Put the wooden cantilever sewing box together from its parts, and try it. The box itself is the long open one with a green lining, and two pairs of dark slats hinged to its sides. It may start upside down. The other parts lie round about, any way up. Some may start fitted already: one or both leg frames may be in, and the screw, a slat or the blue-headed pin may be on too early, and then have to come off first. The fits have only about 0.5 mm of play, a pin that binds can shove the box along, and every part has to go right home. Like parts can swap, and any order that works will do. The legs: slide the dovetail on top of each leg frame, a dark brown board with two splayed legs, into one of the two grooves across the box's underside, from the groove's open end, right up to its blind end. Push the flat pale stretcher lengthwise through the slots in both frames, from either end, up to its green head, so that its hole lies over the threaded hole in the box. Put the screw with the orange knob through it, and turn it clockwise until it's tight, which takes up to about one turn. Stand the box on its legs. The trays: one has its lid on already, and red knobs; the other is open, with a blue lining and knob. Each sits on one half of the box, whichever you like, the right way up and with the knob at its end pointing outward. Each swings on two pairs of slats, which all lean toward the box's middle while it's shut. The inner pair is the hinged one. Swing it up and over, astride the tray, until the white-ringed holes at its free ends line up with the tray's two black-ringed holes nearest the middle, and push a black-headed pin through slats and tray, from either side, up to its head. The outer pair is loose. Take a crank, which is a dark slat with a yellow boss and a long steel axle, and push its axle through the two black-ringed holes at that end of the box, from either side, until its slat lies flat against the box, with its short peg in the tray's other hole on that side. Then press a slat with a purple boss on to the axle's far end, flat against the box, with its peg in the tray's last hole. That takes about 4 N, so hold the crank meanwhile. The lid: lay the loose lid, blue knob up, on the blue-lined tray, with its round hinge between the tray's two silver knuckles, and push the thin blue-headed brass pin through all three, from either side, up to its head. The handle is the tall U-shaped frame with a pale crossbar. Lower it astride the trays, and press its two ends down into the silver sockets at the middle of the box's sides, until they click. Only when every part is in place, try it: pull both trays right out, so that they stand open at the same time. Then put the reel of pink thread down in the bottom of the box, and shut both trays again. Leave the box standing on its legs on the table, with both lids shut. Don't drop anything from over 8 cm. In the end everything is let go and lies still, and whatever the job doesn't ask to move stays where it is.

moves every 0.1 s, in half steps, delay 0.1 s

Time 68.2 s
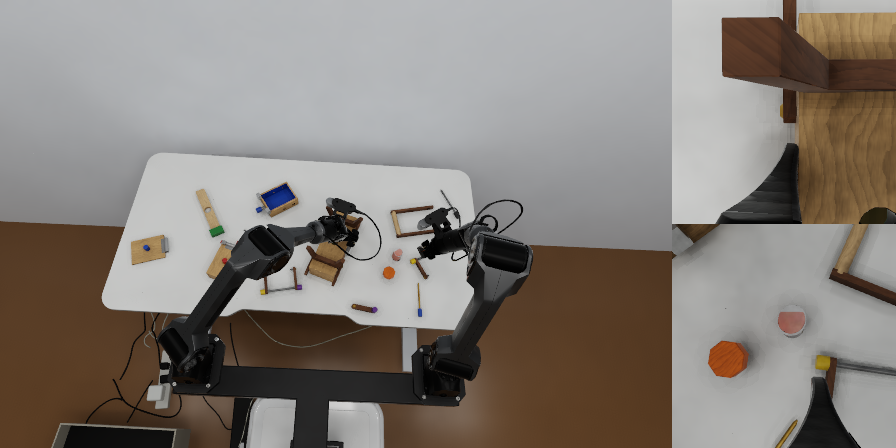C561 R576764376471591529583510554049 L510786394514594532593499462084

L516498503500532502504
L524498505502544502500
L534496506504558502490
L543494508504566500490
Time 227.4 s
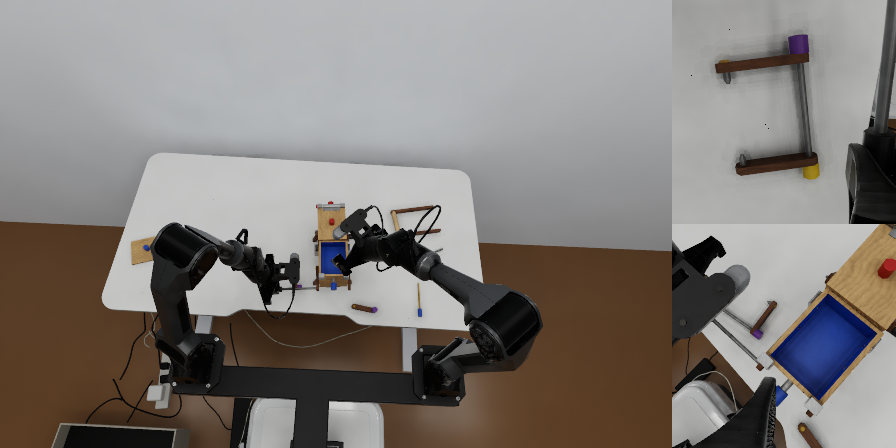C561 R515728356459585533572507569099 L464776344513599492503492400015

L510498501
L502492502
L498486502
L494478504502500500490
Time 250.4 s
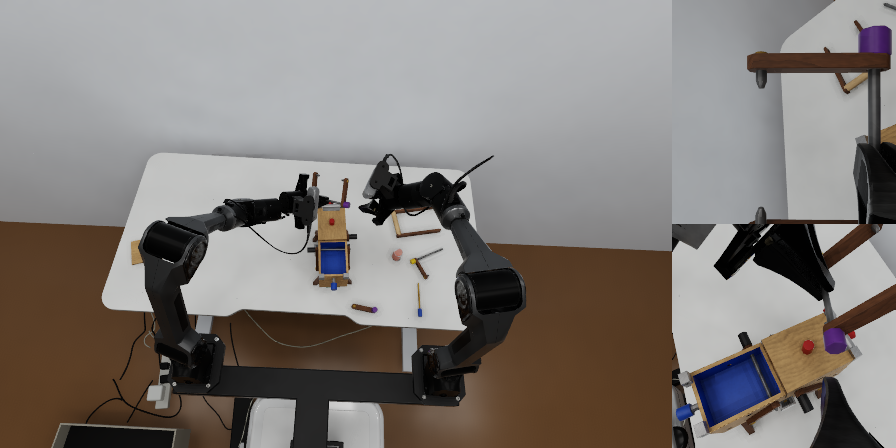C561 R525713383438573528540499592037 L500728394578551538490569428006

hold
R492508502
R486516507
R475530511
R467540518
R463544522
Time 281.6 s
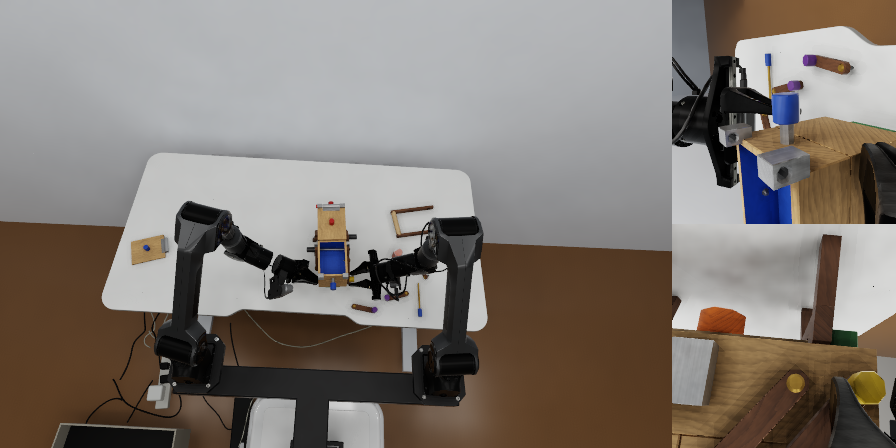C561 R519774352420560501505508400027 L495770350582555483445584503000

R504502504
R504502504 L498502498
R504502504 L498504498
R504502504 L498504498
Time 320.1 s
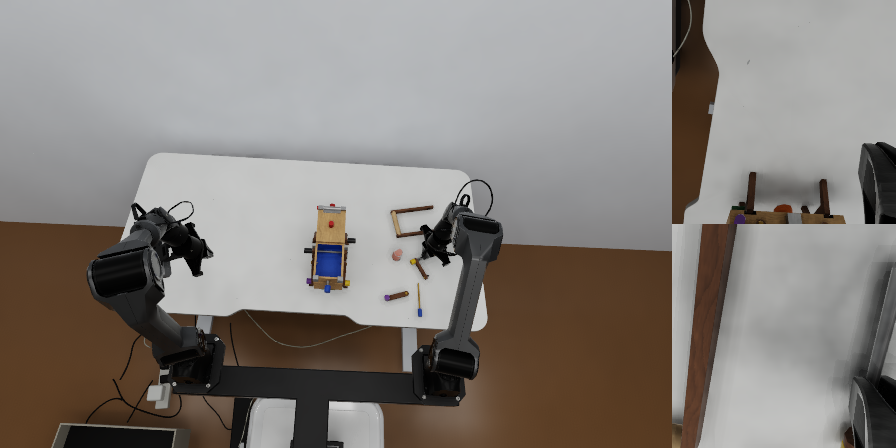C561 R582794381484598493542500409006 L421752362524595519473488595000

R437392514503520516495 L516488507504508502514
R401386520503532526495 L531478514510514503507
R373388523504540534495 L558456529521528509507
R359390524504544538495 L578442540527538512500
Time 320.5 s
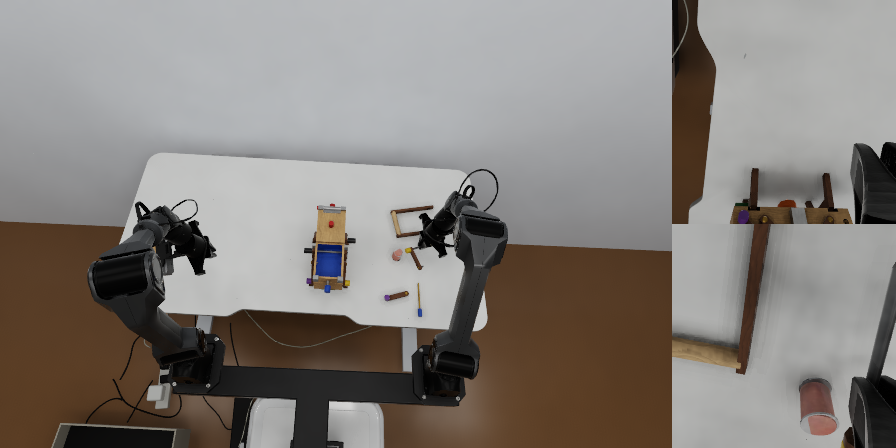C561 R573778383475597498532506406006 L424750363525595521478484596009

R357392526506546538495 L601424554535550516512
R357390528506546538495 L614412562541558518510
R359390530506546538495 L622406565545562519514
R362390534508548538495 L626404567545562519510
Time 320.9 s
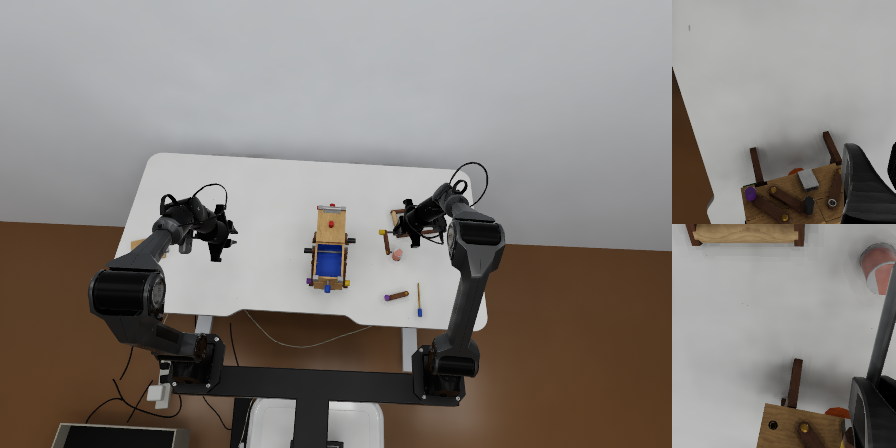C561 R551762387458590509507513401006 L441738371525592532509465593022

R364390534508548538495 L626404567545562519513
R364390536508548538495 L626404567545562519509
R364388536508548538495 L626408567545562519500
R364388536508548538495 L626414567545564521500
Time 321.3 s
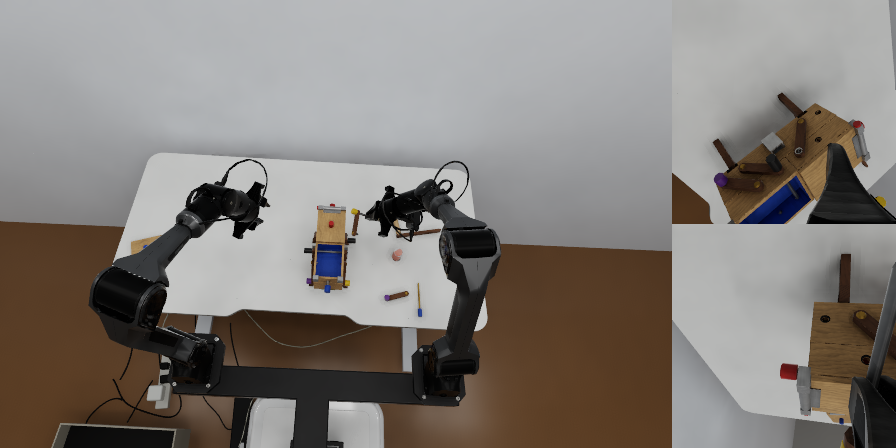C561 R528746392446580525480516403006 L463722382530584545543446572038

R376394535508544536495 L616424562541560522500
R388402532508540534495 L605430556537556520500
R415422527506532528495 L581448543529544516500
R437432526505526522495 L562466533523534515500
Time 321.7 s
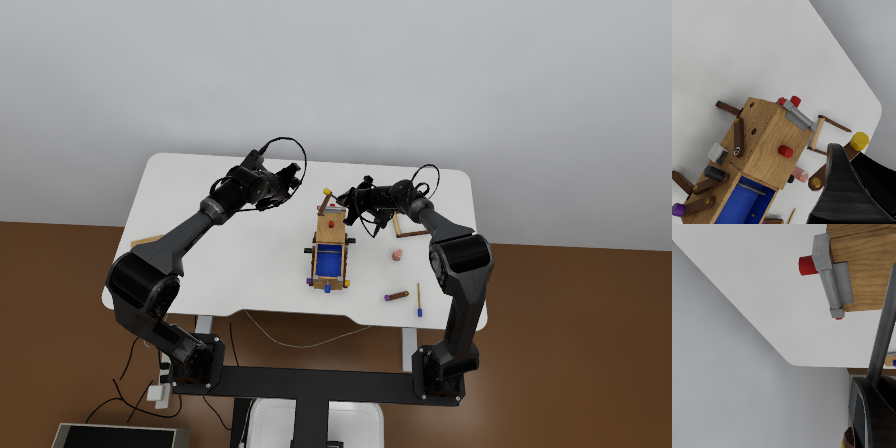C561 R507732395440569540457514411006 L482708391539576552567438541038

R463450522505518514495 L533488518513520511500
R483462519505512510495 L513502509504510508500
R493470514504506506495 L502508506500506506500
R495474512504504506495 L500510504500504506500
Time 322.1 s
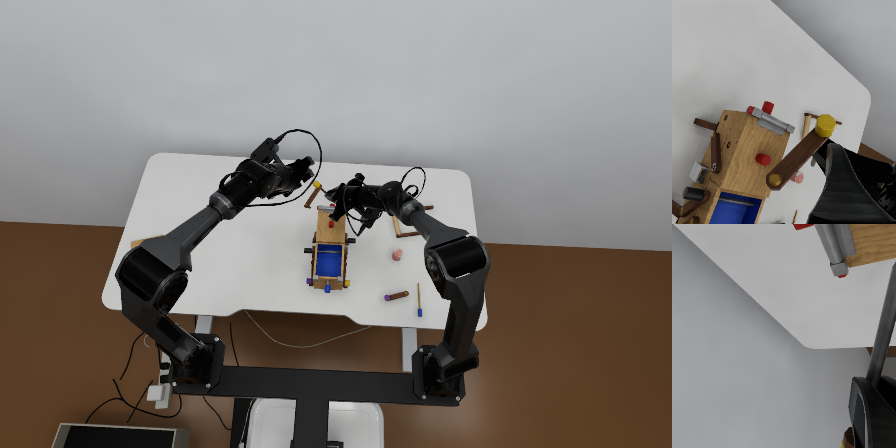C561 R502728397440566545449512415006 L488704394542573554573437528038

R497474512504502506495 L498510502
R497474512504502504495 L498512500
R497478510 L498510500
R498486506 L498506500
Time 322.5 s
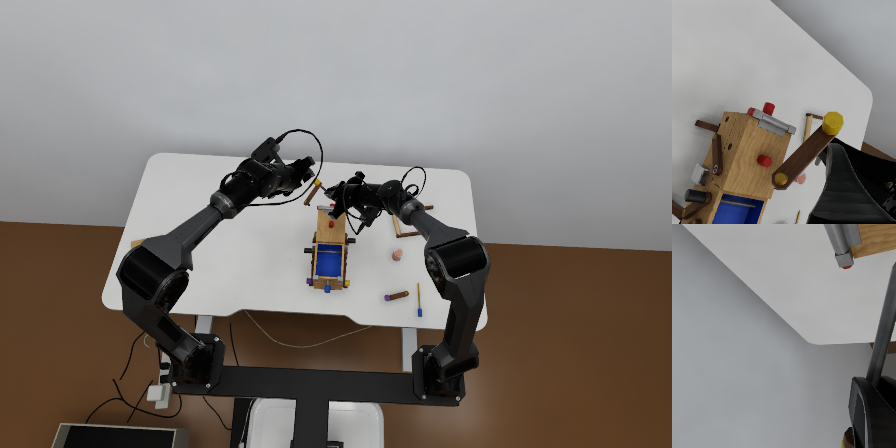C561 R501726398439564547448512416006 L488705395542574553573438528038

R500496502 L498504500
hold
hold
hold
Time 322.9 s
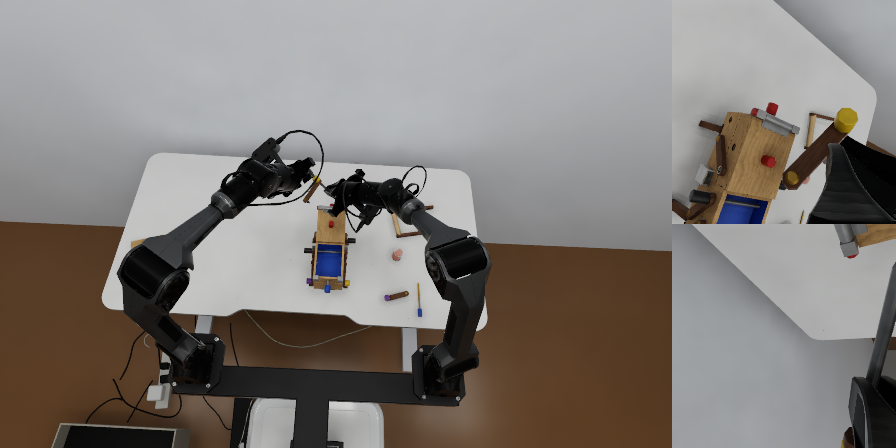C561 R501725398439564547448513416006 L488706395541574553574439527038

hold
L504508506
L509516512
L517528521
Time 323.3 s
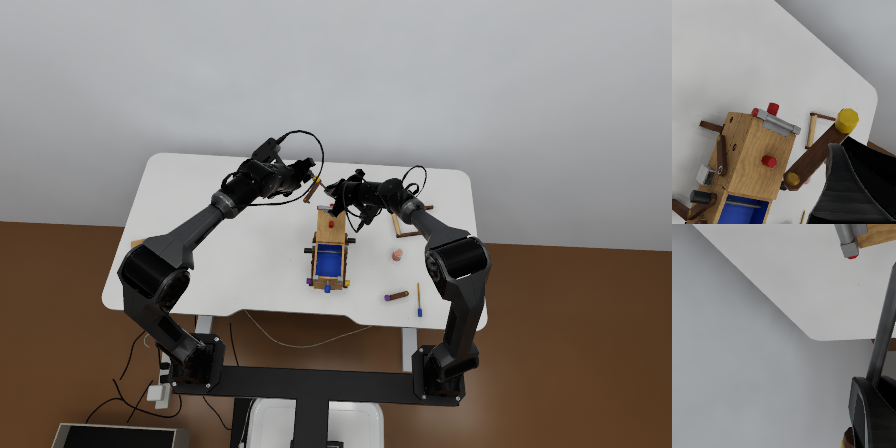C561 R501725398439564547448513416006 L488707395541575552575440528038

L526534531
L530532536
L532530536
L528522530502498494500
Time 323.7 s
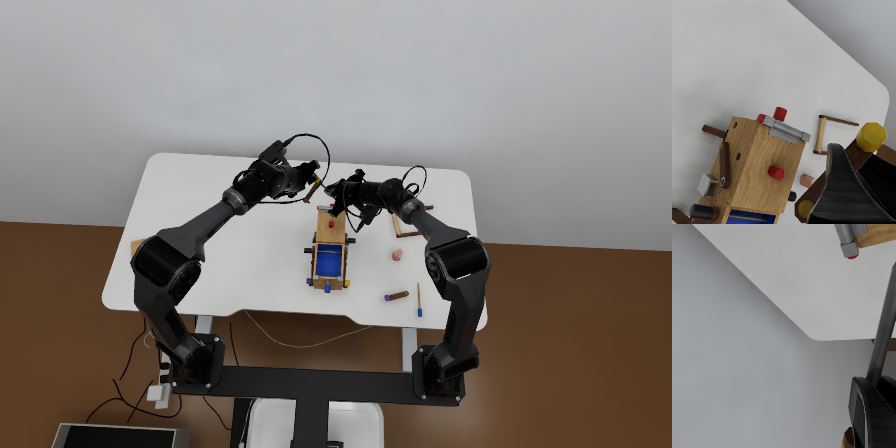C561 R501725398439564547448513416006 L490714399540576551576442528038

L524516527502498494500
L517504517504498494500
L513496511504498494500
L510490507504498494500
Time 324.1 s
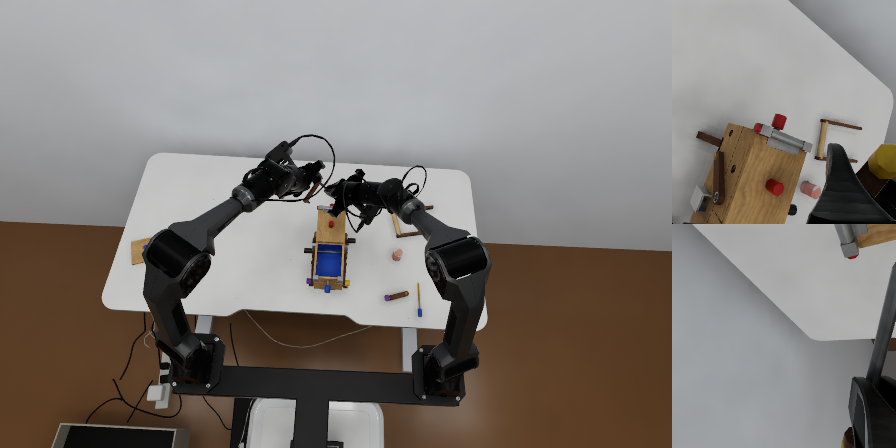C561 R501725398439564547448513416006 L493718402540576551576442528038

L508490506502498494500
L508492506
L506492504
L506494504
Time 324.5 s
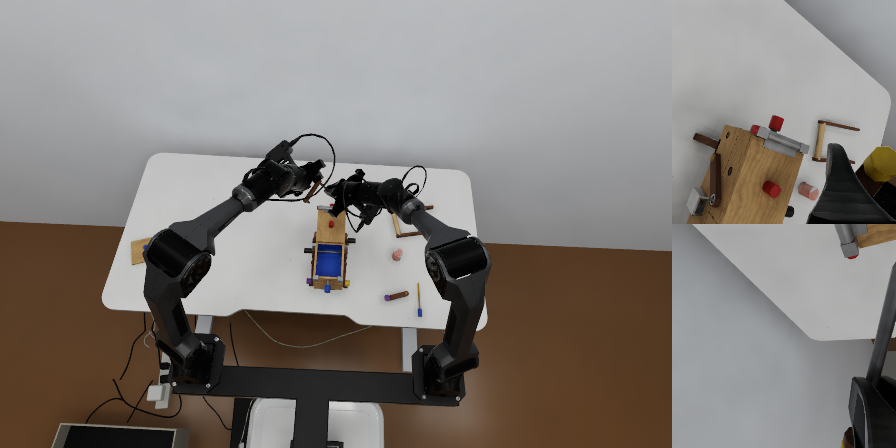C561 R501725398439564547448513416006 L493718402540576552576441528038

L504496502
L502496500
hold
hold
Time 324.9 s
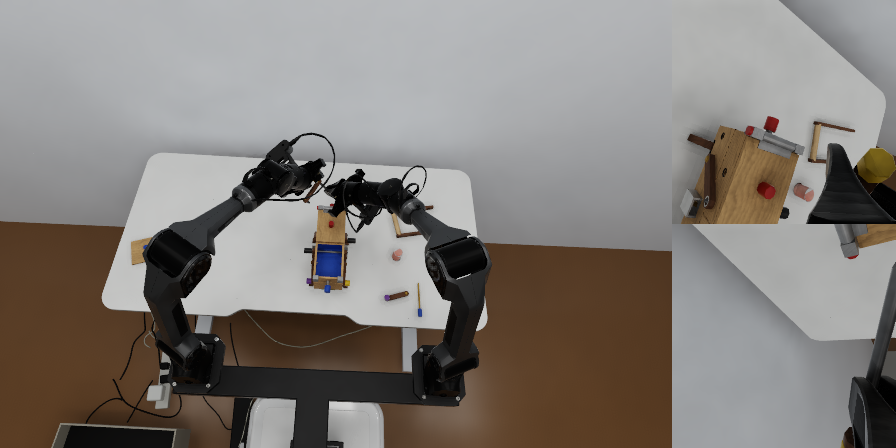C561 R501725398439564547448513416006 L494717402541575552575440528038

hold
hold
L500498500502500500463
L500498500502500500463
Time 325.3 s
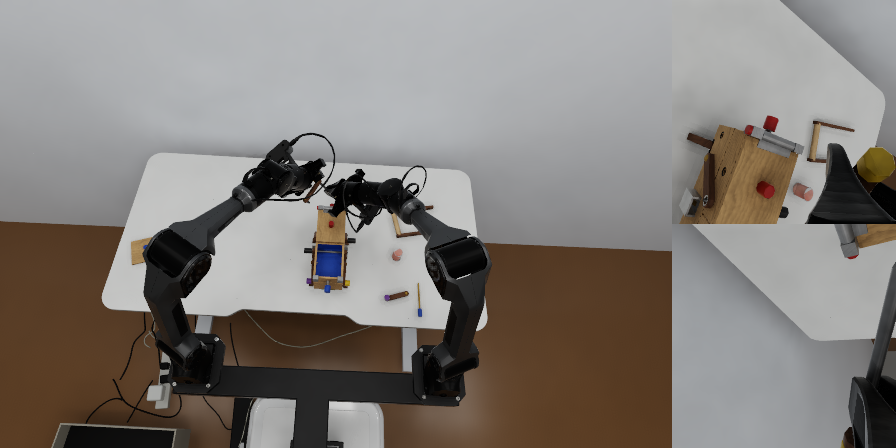C561 R501725398439564547448513416006 L494717402541575552574439528031

L500500500500500502478
L500500498500500502486
L500500498500500502486
L500500500500500502486
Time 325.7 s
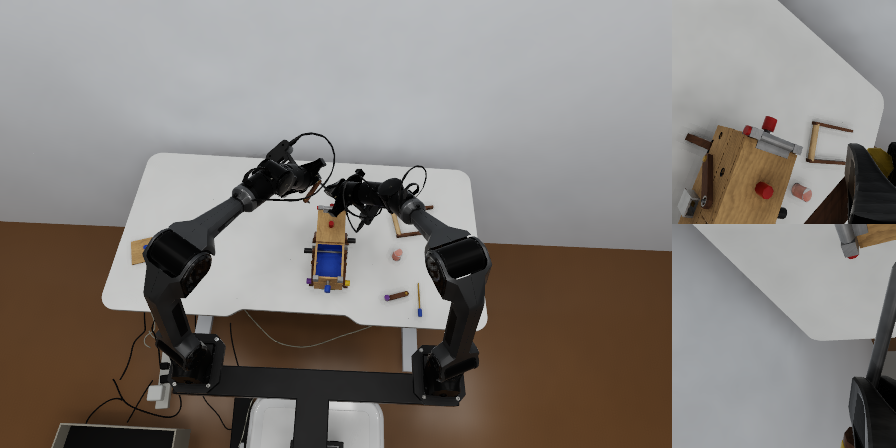C561 R501725398439564547448513416006 L494717403541575552574439528016

hold
hold
hold
hold
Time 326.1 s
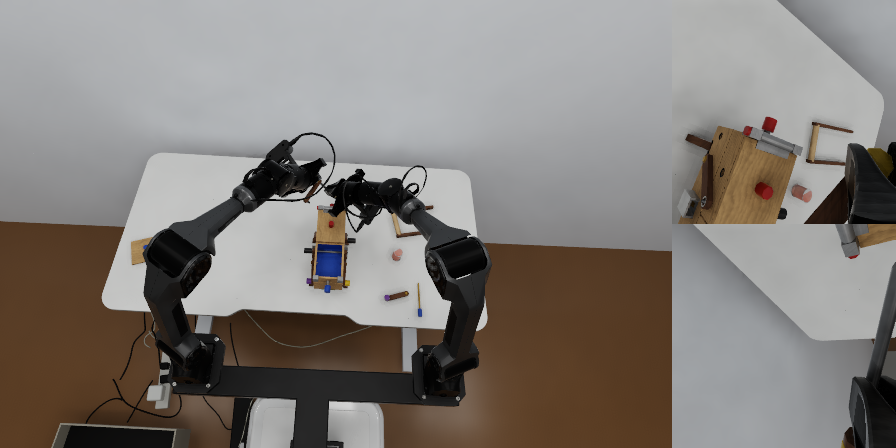C561 R501724398439564548448513416005 L494717403541575553574439528016

R500500500500500500514
R500502500500500500514
R500500500500500500510
hold
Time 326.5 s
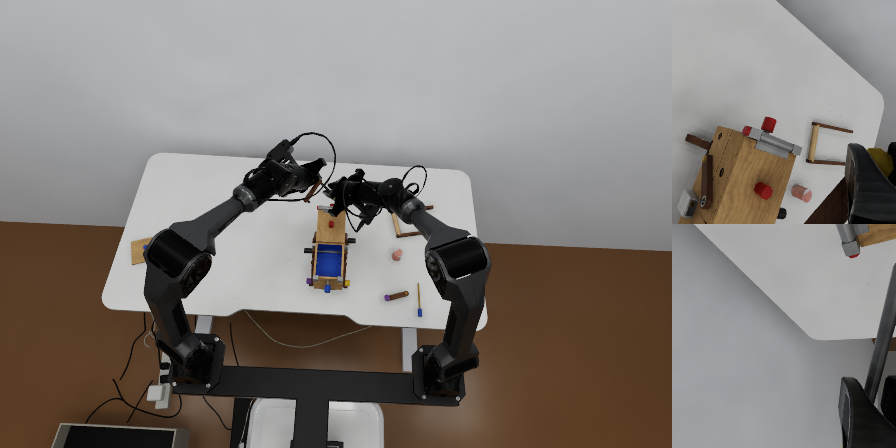C561 R501724399439564548448513416017 L494717403541575553574439528016

L498504500
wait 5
R510492491
R517484485
R534468472500498498500
R550458461502494496500
R546472463509470479500 L480502499494496496490
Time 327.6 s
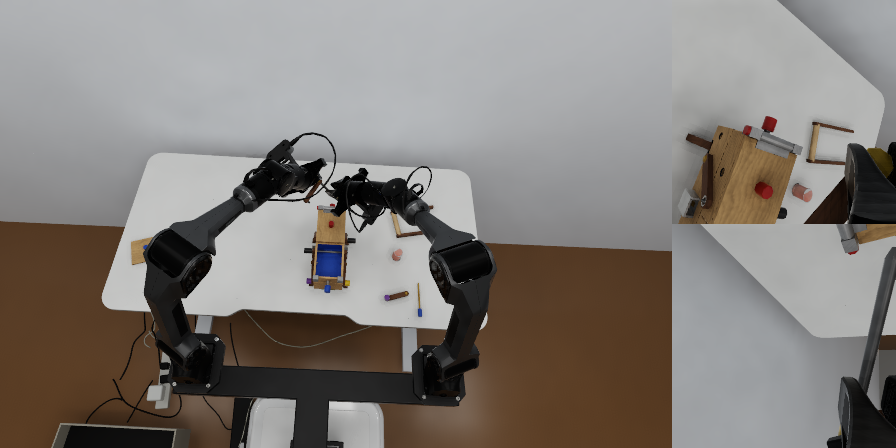C561 R504721397440563549447514416017 L494717402541575553575440528016

R538490468516450467500 L462502498486492495490
R525508479523434455500 L427506492473484490490
R519516487527428450500 L399504488461478486490
R512524493527426450500 L373502485453472481490
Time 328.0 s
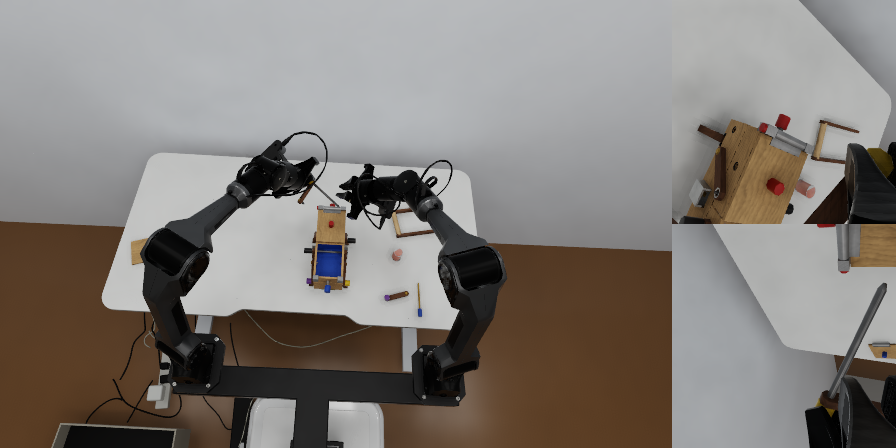C561 R510718393440570538479533408017 L485719402540579546570441541016

R512532495525428450500 L359504484445468477490
R512534497525428450500 L373534485442466475490
R510534497525426448500 L395566488442466475490
R508534498527426448500 L441614489440466475490
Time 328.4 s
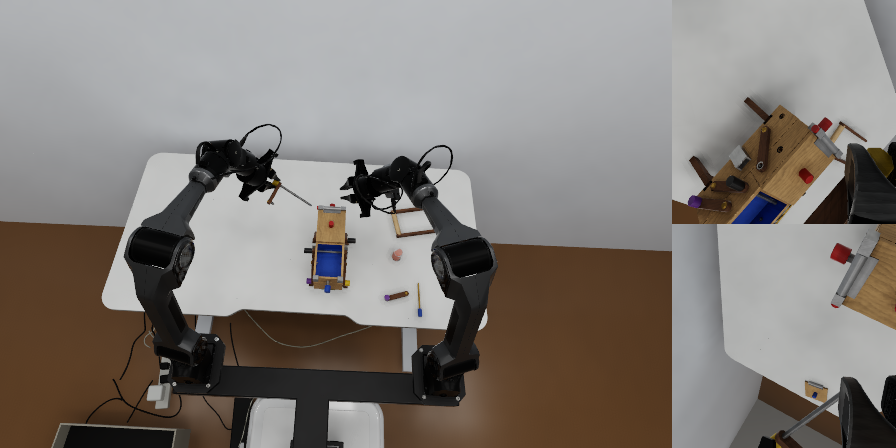C561 R512722394448581528525545414017 L462723401541586529551451571016

R506534498527426448500 L477642491438466473490
R508532498527426448500 L502648494438464473490
R508532500525426448500 L508648498438462473490
R510530501525426448500 L510646497438460473490
